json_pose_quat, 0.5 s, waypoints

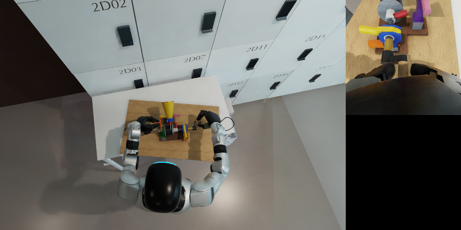R 383 -147 82, -9 71 -70, 99 16 4, 23, tips -27 70 135, -27 99 127, -55 42 57. L 345 75 113, 18 -98 -3, 73 15 -66, 22, tips 26 66 128, 31 98 126, 56 43 50. Camera -14 -21 1181, 36 2 -93, 8 -100 1
{"right": {"position": [0.383, -0.147, 0.082], "rotation": [0.283, -0.591, -0.708, -0.262], "gripper": 0.023, "thumb": [-0.027, 0.070, 0.135], "index": [-0.027, 0.099, 0.127], "middle": [-0.055, 0.042, 0.057]}, "left": {"position": [0.345, 0.075, 0.113], "rotation": [0.342, 0.235, 0.677, -0.608], "gripper": 0.022, "thumb": [0.026, 0.066, 0.128], "index": [0.031, 0.098, 0.126], "middle": [0.056, 0.043, 0.050]}}

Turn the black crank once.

{"right": {"position": [0.382, -0.148, 0.081], "rotation": [0.280, -0.588, -0.712, -0.262], "gripper": 0.030}, "left": {"position": [0.346, 0.077, 0.114], "rotation": [0.342, 0.235, 0.678, -0.607], "gripper": 0.029, "thumb": [0.026, 0.067, 0.128], "index": [0.030, 0.098, 0.126]}}
